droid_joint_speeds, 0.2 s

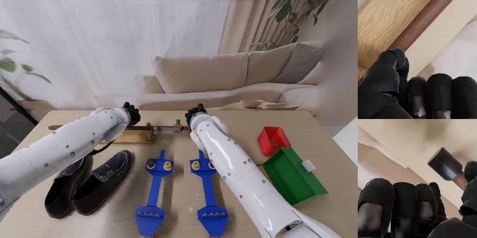R joints -60 -85 60 -68 -102 -1 31, 626 -82 100, 17 8 -98, -98 1 -17, 43, tips -22 -123 204, -1 -179 209, -4 -124 120, -5 -129 104, 21 -117 96. L joints 38 -60 -22 -62 64 5 -27, 635 214 84, 0 0 -100, 100 0 0, 0, tips 2 157 194, 11 152 180, -4 128 108, 4 136 94, 15 128 80. Camera 161 -10 622, 70 1 -72, 0 -100 -1

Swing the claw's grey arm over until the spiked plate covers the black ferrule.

[-0.21, 0.20, 0.35, -0.14, 0.53, -0.28, -0.52, 0.47, -0.007, 0.006, 0.001, 0.000, 0.000, 0.000, 0.000, 0.000, 0.000, 0.000, 0.000, 0.000, 0.000, 0.000, 0.000, -0.01, -0.01, 0.00, 0.02, 0.00, 0.00, 0.00, 1.00, 0.000, 0.000, 0.000, 0.000, 0.000, 0.000, 0.000, 0.000, 0.000, 0.000, 0.000, 0.000, 0.000, 0.000, 0.000]
